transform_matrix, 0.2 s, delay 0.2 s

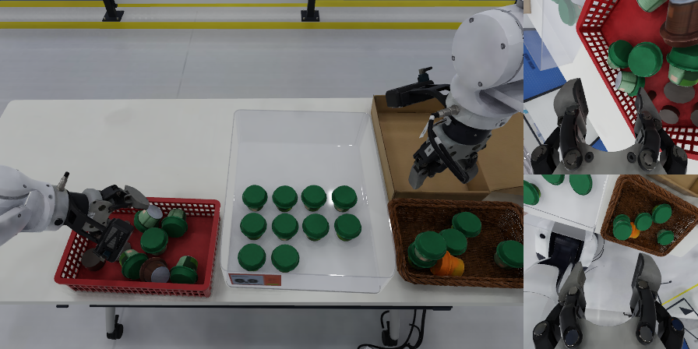R 491 -243 287, 0 0 -100, 34 -94 0, 68. L 508 283 129, 33 -59 -74, -56 51 -65, 67. Camera 153 18 773, 57 2 -82, 1 -100 -2
right matrix: 0.941 0.340 0.000 0.491 0.340 -0.941 0.003 -0.243 0.001 -0.003 -1.000 0.287; gripper: 0.068
left matrix: -0.761 -0.561 0.327 0.508 -0.629 0.511 -0.586 0.283 0.161 -0.651 -0.741 0.129; gripper: 0.067

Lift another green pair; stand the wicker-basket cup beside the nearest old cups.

right matrix: 0.963 0.271 -0.003 0.467 0.271 -0.963 -0.004 -0.292 -0.004 0.003 -1.000 0.258; gripper: 0.066
left matrix: -0.846 -0.391 0.362 0.509 -0.532 0.602 -0.595 0.310 0.015 -0.696 -0.718 0.116; gripper: 0.068
